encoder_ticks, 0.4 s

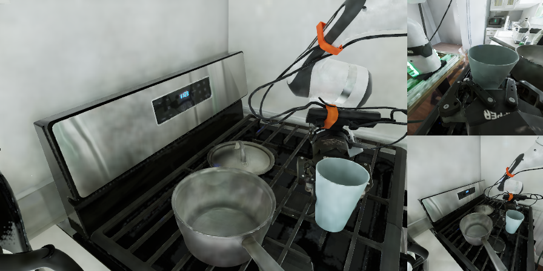R joints -24 32 -12 -116 36 79 16, 359 -74 135, -31 89 -32, 94 33 -1, 72. Camera 334 387 502, 52 -72 -47, -82 -57 -4
1772,2407,1906,723,2458,2947,2225,72

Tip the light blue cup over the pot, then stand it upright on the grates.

1766,2445,1909,754,2447,2941,2200,33
